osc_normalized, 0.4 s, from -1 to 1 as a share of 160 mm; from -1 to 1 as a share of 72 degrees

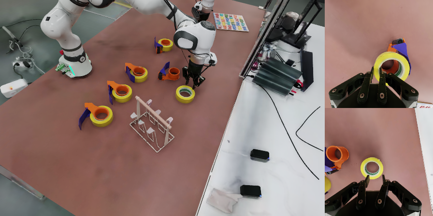R 713 -392 124, 1 -3 -100, 95 -31 2, 48. L 540 299 65, -6 11 -99, -64 76 12, 21. Camera 851 -1134 873, -22 55 -80, 89 45 6

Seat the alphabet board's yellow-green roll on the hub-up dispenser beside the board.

[0.015, -0.022, -0.121, 0.001, 0.001, -0.002, -0.07, -0.001, 0.003, 0.002, 0.001, 0.002, 0.000, 1.00]
